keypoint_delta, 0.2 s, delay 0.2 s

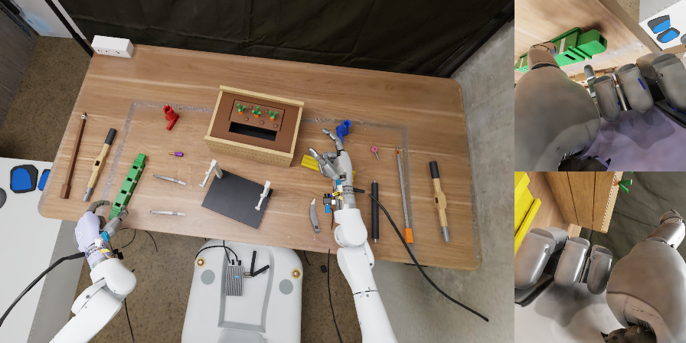R 174 755 295, -83 -5 56, -47 -48 -74, 95, tips -76 -106 229, -77 -220 229, -30 -142 132, -9 -145 128, 10 -152 121. L -453 847 111, 13 87 48, -96 -1 29, 48, tips -59 145 217, -60 205 218, -24 158 120, -4 160 116, 15 166 107. Camera 882, 0 96 27, 100 0 0

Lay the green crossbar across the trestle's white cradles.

L502520508547500487455499515t505510498i505489499
